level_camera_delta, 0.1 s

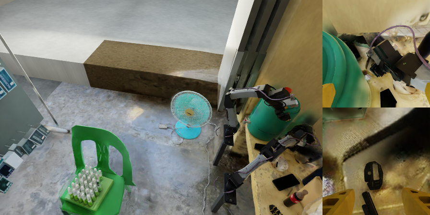R 1014 1287 791, 44 84 30, 56 1 -83, 51. L 835 924 821, 81 56 -17, -22 2 -98, 94. Camera 1328, 0 73 69, 100 0 0

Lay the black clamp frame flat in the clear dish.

R505499503501500497501 L500500500
